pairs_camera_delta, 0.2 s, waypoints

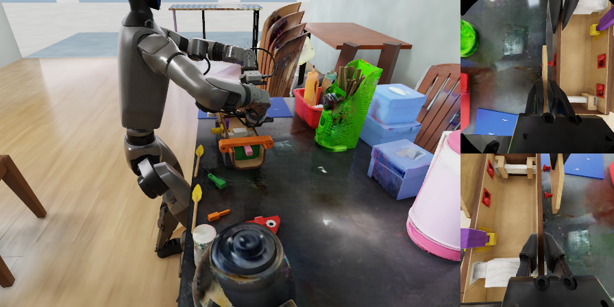R 66 -93 950, -11 27 96, 99 -9 14, 8. L 72 -175 1026, 9 99 7, -98 10 -16, 6. Camera 519, 0 -84 -54

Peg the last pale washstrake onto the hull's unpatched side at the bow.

R: position x=+0 y=-2 z=+1 rotation rx=+0.5 ry=+0.3 rz=+0.3 grip=-8 | L: position x=+0 y=+0 z=+0 rotation rx=+0.1 ry=+0.0 rz=+0.0 grip=-6
